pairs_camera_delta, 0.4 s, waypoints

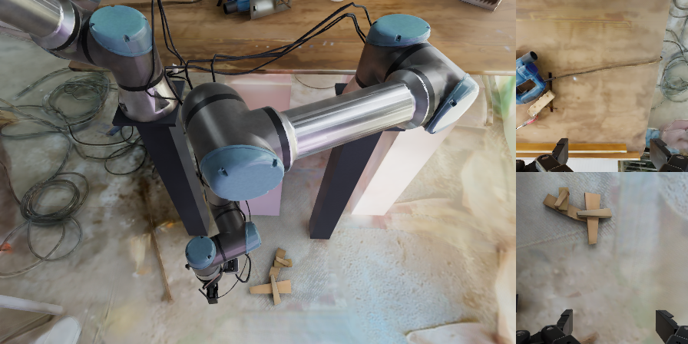R -142 363 1049, 0 55 84, 9 83 -55, 88. L -338 -726 717, 1 11 99, -100 -2 1, 88. Camera 607, 0 -55 -84

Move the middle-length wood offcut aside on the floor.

R: position x=+86 y=+78 z=+164 rotation rx=+0.0 ry=-0.2 rz=-0.3
